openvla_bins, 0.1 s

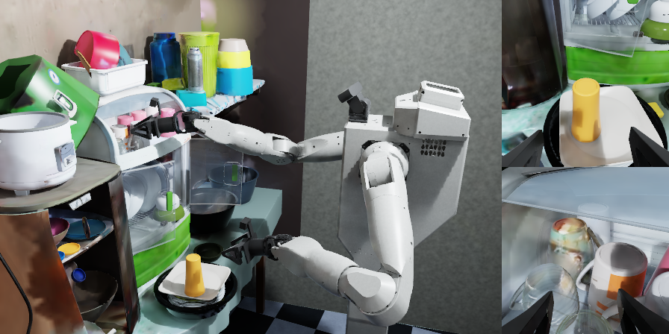R -423 -140 1709, -99 12 3, -1 -34 94, 53. L -74 282 1611, -88 11 46, 41 -31 86, 70. Base. Head -7 36. Camera 1116, 0 -94 -34

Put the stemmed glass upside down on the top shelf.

128 128 129 128 128 128 113 128 128 128 128 128 128 199 128 128 128 128 128
